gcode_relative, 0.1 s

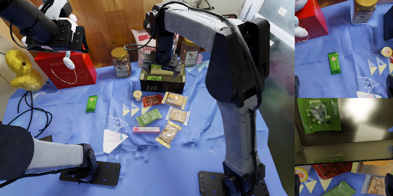R 366 6 122, 7 4 -100, -13 -99 -5, 96. L 275 278 301, 50 1 -86, 0 -100 -1, 98. Camera -76 -2 542, 60 10 -79, 10 -99 -5

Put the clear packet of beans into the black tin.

T1 G91 G1 X-12.1 Y-6.2 Z-2.4 A-0.3 B-0.4 C-0.5 S96.7
